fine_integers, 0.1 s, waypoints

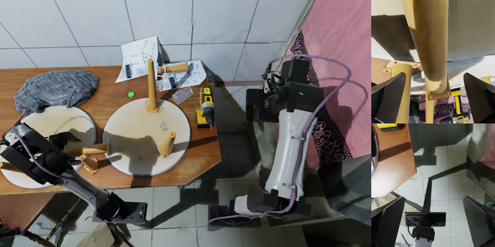R 275 -276 322, 50 1 -86, 0 -100 -1, 87. L 237 464 58, 22 -26 -94, 97 12 20, 86. Camera -96 -26 891, 51 1 -86, 4 -100 1
27550,-27588,32246,-30238,27,-8172,8700,23731,46380,5779,18809,20694,-620,8615

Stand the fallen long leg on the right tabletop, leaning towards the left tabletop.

27541,-27582,32255,-30236,27,-8174,8700,24127,46845,4480,18808,20821,-410,8696
